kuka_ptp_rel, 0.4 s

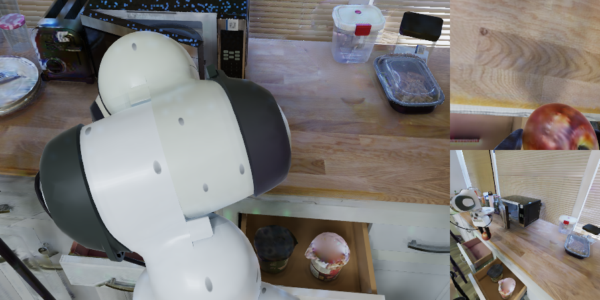R joints -13 -17 33 -149 -11 131 65, 397 79 66, 2 -28 -96, 11 -95 28, 71. Camera -274 -27 833, 69 4 -72, 6 -100 0

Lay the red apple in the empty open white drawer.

PTP_REL {A1 2.87, A2 -2.19, A3 4.51, A4 -2.62, A5 5.01, A6 -2.61, A7 8.89}
GRIP(59.5)
